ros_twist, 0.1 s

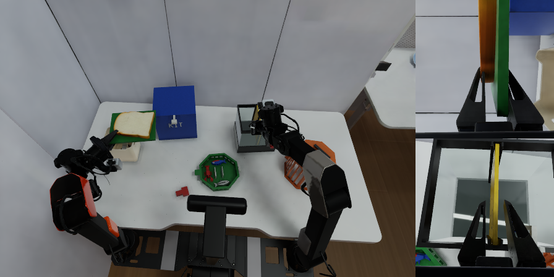R 444 -169 168, 79 10 -60, 14 -99 2, 21. L 327 355 205, 87 -50 0, 0 -1 -100, 18. Camera -150 5 933, 55 3 -84, 6 -100 0

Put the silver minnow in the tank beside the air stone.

right_twist: {linear: {x: -0.088, y: 0.040, z: 0.007}, angular: {x: -0.11, y: 0.19, z: 0.70}}
right_gripper: {position: 0.022}
left_twist: {linear: {x: 0.000, y: 0.000, z: 0.000}, angular: {x: 0.00, y: 0.00, z: 0.00}}
left_gripper: {position: 0.000}
